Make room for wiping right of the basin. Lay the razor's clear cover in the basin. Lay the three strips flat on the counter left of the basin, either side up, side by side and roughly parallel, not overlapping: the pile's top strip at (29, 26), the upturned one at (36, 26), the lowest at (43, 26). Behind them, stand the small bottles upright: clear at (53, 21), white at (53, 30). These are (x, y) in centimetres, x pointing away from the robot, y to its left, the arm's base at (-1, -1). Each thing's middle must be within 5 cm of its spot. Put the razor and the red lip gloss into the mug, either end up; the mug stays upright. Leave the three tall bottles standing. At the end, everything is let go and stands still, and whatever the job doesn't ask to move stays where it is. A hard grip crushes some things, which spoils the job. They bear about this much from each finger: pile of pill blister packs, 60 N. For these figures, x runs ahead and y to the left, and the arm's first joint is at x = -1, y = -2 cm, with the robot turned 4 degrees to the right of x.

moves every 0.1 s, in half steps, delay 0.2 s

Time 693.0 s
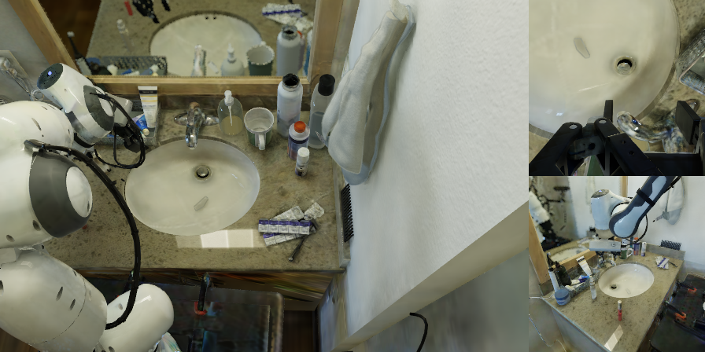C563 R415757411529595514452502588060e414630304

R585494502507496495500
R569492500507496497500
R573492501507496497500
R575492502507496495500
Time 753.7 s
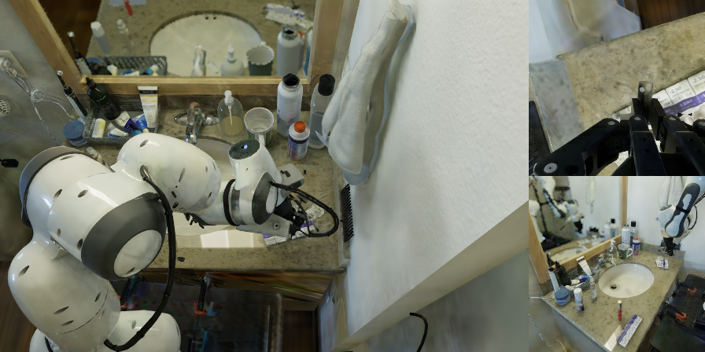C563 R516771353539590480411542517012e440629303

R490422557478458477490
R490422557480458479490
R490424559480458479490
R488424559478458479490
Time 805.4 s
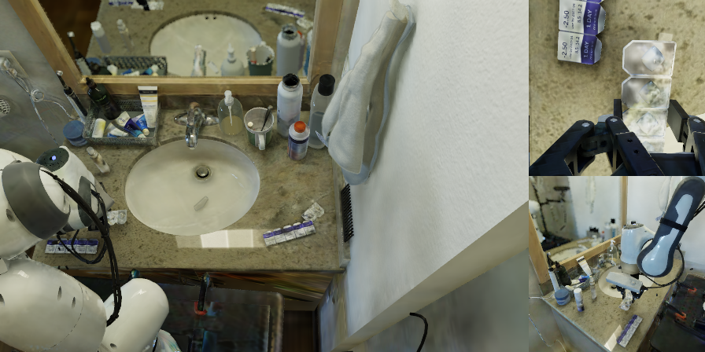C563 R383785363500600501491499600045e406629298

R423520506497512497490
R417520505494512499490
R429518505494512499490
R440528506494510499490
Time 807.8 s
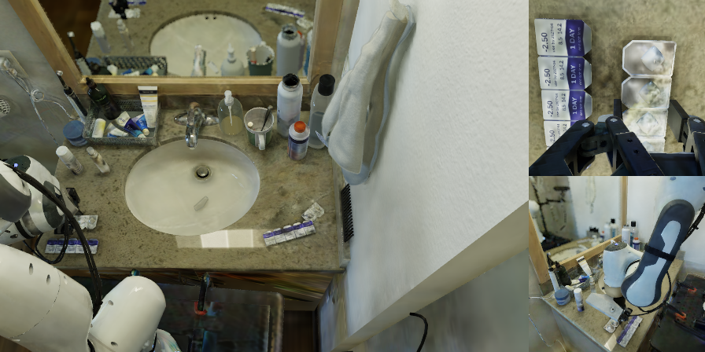C563 R361796364500600501500499600045e390638303

R499496496
R501496496
R501496496
R501496496
R501496496
R501496496
R501496496
R501496496
R501494496498502500514
R501494496498502500513
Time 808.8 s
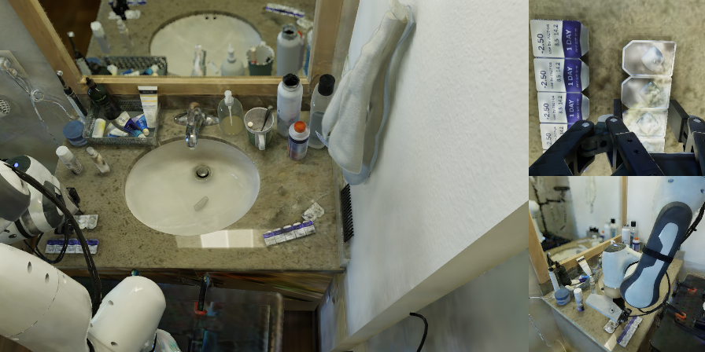C563 R361796364500600501499499600045e389639303

R501492496498502500513
R501492496498502500507
R507466497
R511442496
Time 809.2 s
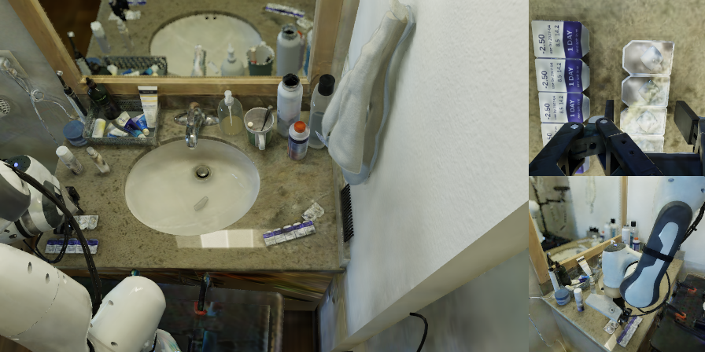C563 R360796364500600500499500600058e390638302

R540440496500498500500
R568448490
R591462485500496498500
R606476482501492496500
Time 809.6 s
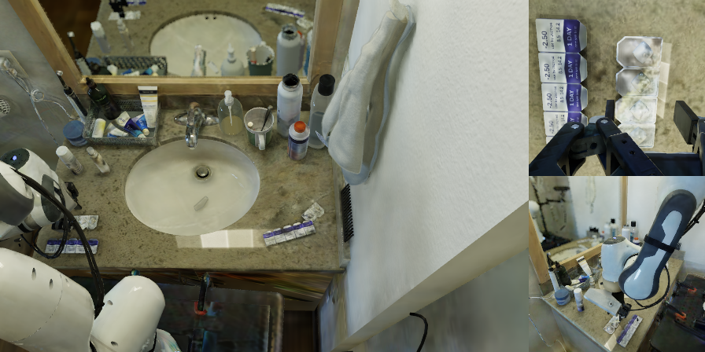C563 R365789365499600500500500600057e395634300

R608484484500492498500
R607488488500490498500
R577490494502492498500
R576490498504492499500
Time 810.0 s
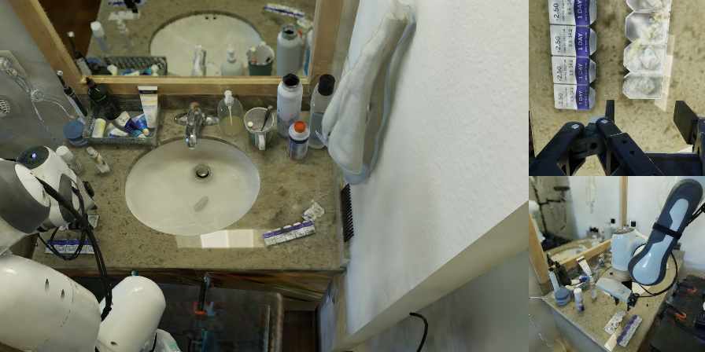C563 R378787363500600498498502600057e402631298

R580490499506492499500
R593490497506490499500
R576490498504492499500
R578490498504492501500
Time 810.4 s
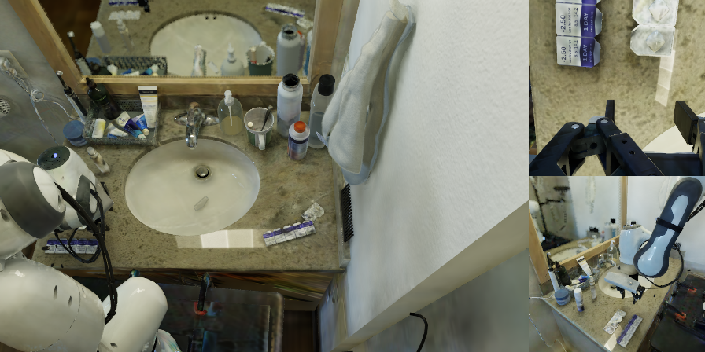C563 R389786362500600498496502600057e407629298

R580488501504492501500
R592490499506492499500
R573490501506494499500
R576490500506492499500
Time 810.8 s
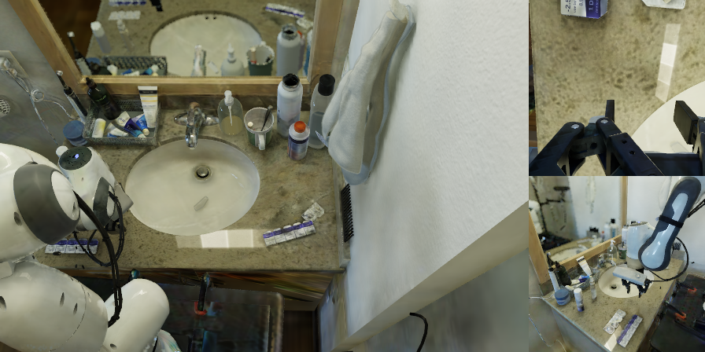C563 R401786362500600498494502600057e412628298

R578490498504492499500
R592490499504490499500
R573490501504492499500
R575490502506492501500
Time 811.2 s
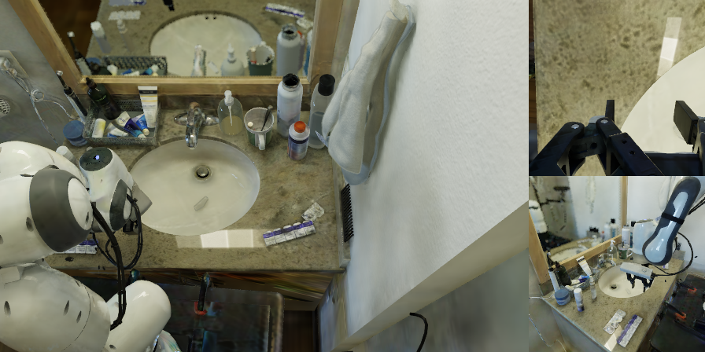C563 R414785361500600498491502600057e418626297

R580490501506492501500
R592490501506492499500
R573492501504494499500
R575490502504494499500
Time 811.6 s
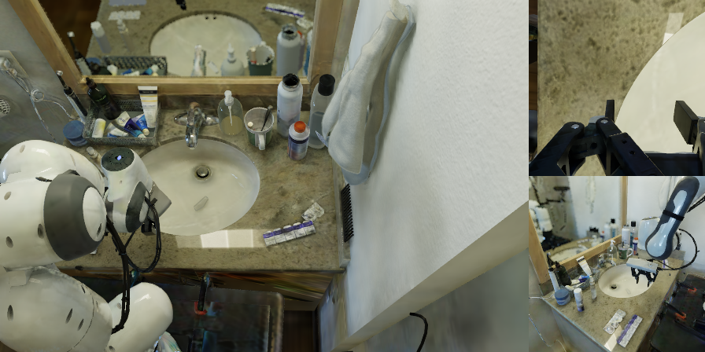C563 R426785360500600498489502599057e422626297

R578490500504492499500
R592490499504492499500
R574492499504494499500
R578492500504494499500
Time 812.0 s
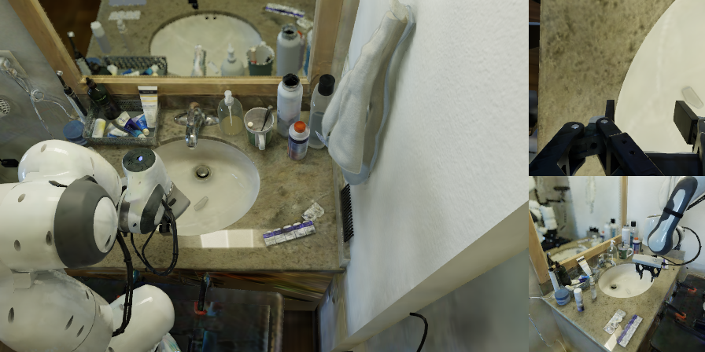C563 R435784360500600499487501599057e425625297

R580492501502492498500
R592492499502492498500
R573492503502494498500
R578492506502494498500
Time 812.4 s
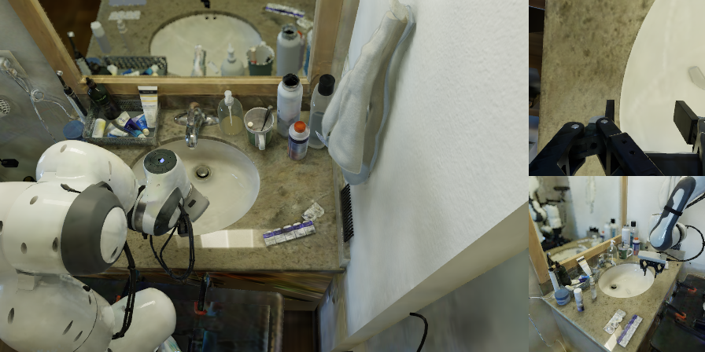C563 R446784359500600499484501599057e428625297

R582490509502494498500
R596490508502494498500
R580492509
R584494508500496498505
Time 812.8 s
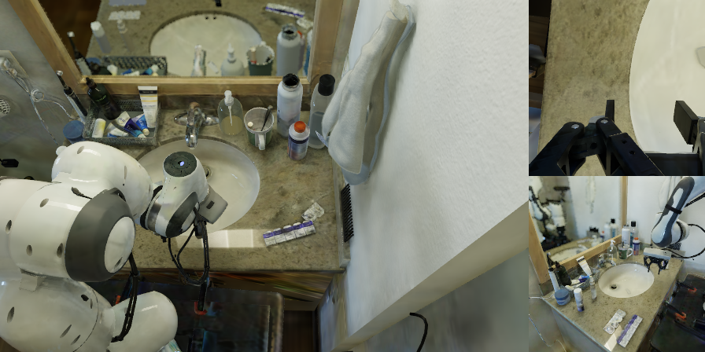C563 R457783358499600501481499598057e431625296

R589498507498494498505
R601498505497494497500
R585502506497496495500
R591502505497496495500
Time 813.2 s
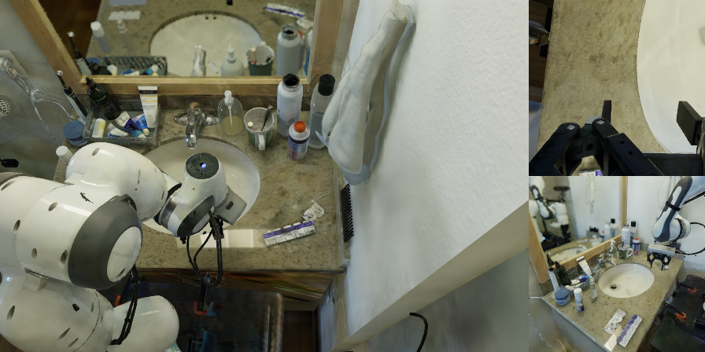C563 R470781358498600502479498598062e434626297

R595504506497494495500
R607504504495494495500
R587506506495494495500
R589506507495494495500
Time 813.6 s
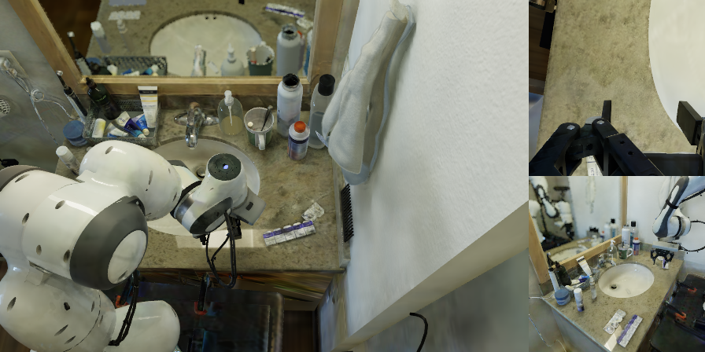C563 R480780357498600503478497597062e436626298

R592508507495494495500
R603506506495494495500
R587508506495494495500
R587508504495494497500
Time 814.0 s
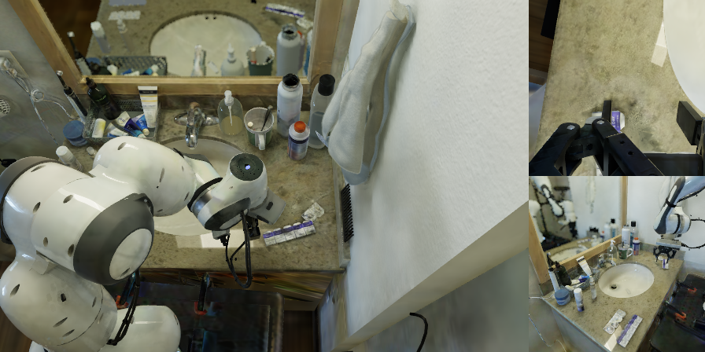C563 R491779357498600503475497597062e438628301

R583510505495494497500
R583510505495496497500
R579510504495496495500
R566510506495496495500
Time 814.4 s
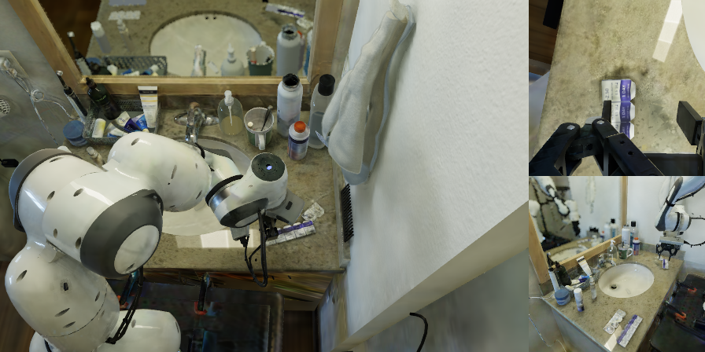C563 R501779357498600502473497596062e440629305

R556512506495496497500
R547512508495496497500
R543512507497496497500
R542510507
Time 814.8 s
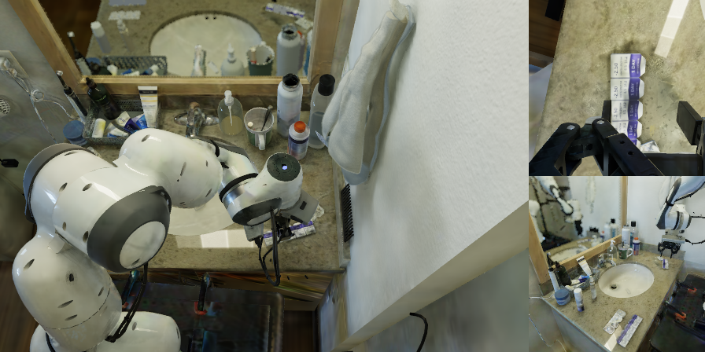C563 R508779357499600502472498596062e442631307

R540510504
R540510504
R538510504495498497500
R534510505495498497500
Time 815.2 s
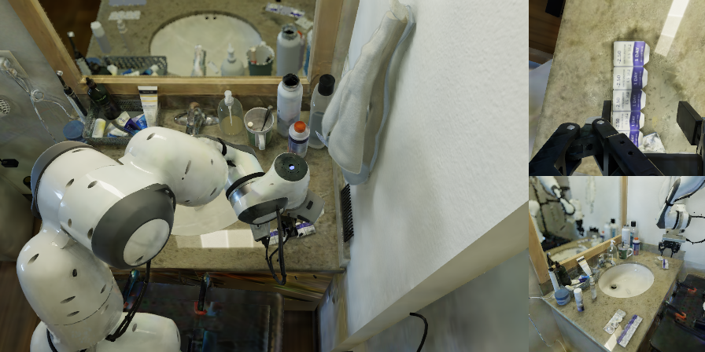C563 R511779357499600502471497596062e443632308

R527512506495498497500
R523512505
R520512504
R520510502
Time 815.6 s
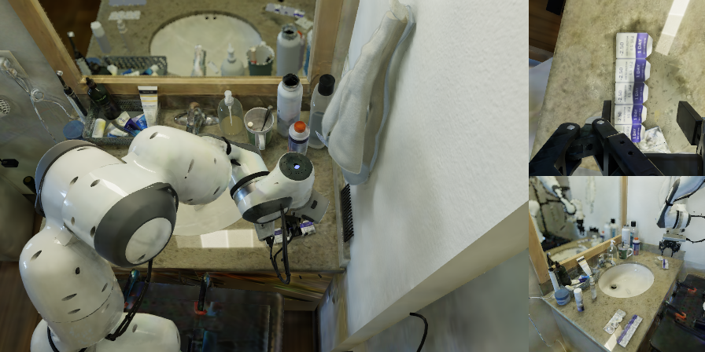C563 R513779357499600502471498596062e444633309

R518510502
R516510501
R512508502
R508504502
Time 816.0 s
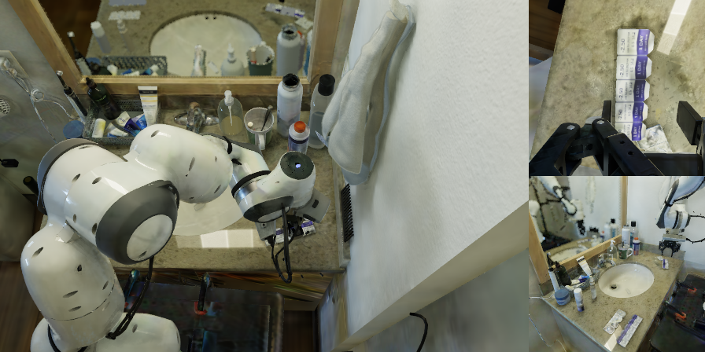C563 R515779357500600501471499596062e444633311

hold
hold
R498496500
R496496499
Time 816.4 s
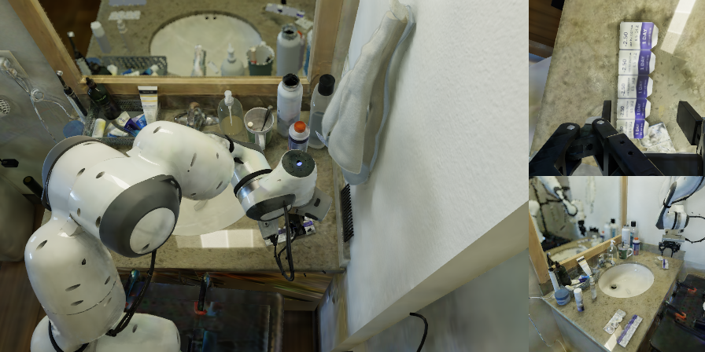C563 R516780357500600500470501595062e444635313

R496496499
R496496499
R496496499
R496496499
R496496499
R496496499
R496522499
R496544499
R497552497
R505560495
R511560494
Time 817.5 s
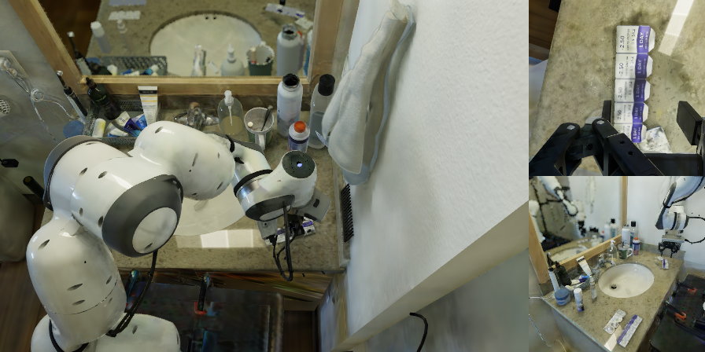C563 R514784357498600501471499596062e446636314

R515556497499500494500
R516550499499500494500
R518544502499500494500
R520538504499500494500
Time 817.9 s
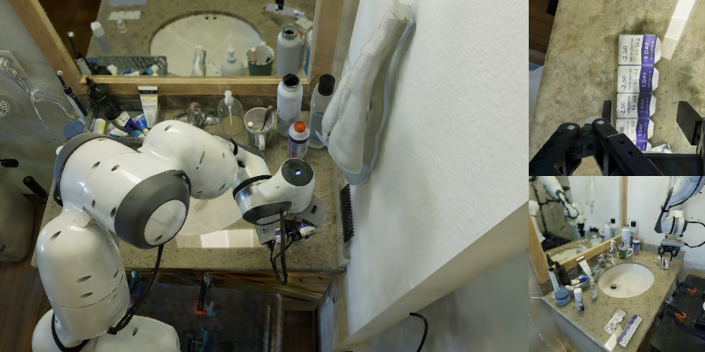C563 R513789357497600500471499596062e447638317

R520536504499500494500
R518534504499500494500
R518536502499500494500
R518532502499500494500
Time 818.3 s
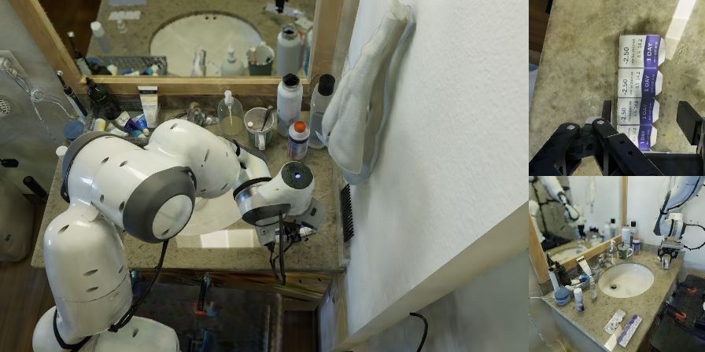C563 R513792357497600500471499596062e449640319

R518528502499500494500
R516522501499500494500
R516518501499500494500
R516518501499500494500
